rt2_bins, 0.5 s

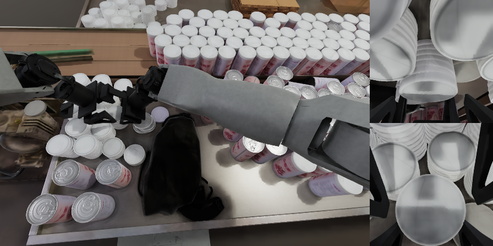R 560 102 44, -2 66 -76, 100 3 0, 59. L 560 132 72, 7 -47 -88, 99 13 0, 76. Camera 259 -60 550, 45 -9 -89, -8 -100 6

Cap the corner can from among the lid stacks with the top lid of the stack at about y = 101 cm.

0 128 128 128 128 128 128 97 128 128 121 128 128 128 37
